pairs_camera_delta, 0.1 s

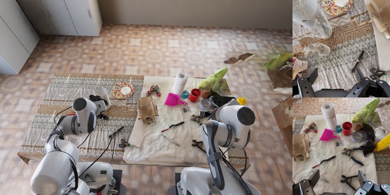R 376 101 944, 1 9 100, 100 7 -2, 88. L -316 128 1096, 1 28 96, 93 35 -11, 88. Camera 1229, 1 -54 -84

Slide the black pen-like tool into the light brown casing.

L: position x=+17 y=+75 z=+87 rotation rx=-9.5 ry=+5.2 rz=+15.4
